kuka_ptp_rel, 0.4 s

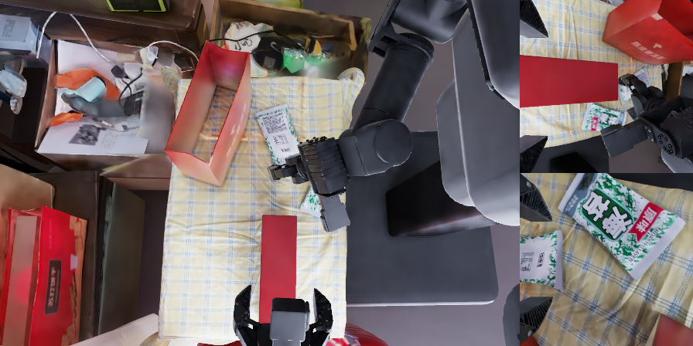R joints 0 -13 63 -103 110 41 104, 217 -54 46, 13 -28 -95, 93 38 1, 87. L joints -25 94 -59 -130 29 8 -41, 246 207 217, -3 -63 -77, -100 3 1, 105. Camera 285 179 965, 0 -22 -97, -100 -2 0

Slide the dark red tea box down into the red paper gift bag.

R: PTP_REL {A1 0.78, A2 0.49, A3 -1.11, A4 -0.08, A5 0.74, A6 -1.26, A7 -0.37}
R: GRIP(87.6)
L: GRIP(104.9)
